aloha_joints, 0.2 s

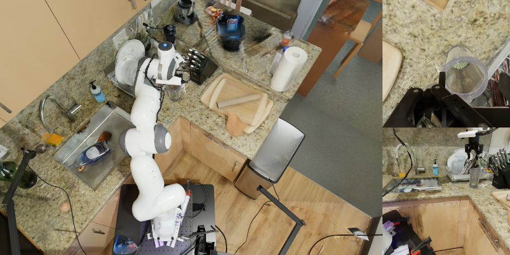R joints 24 26 -33 -83 14 111 -5, 704 -32 408, 10 -2 -99, 12 99 0, 70. Camera -203 -154 1617, 45 0 -89, 0 -100 0
[0.413, 0.448, -0.576, -1.456, 0.253, 1.941, -0.085, 0.79]

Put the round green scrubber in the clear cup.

[0.417, 0.441, -0.579, -1.476, 0.252, 1.949, -0.085, 0.79]
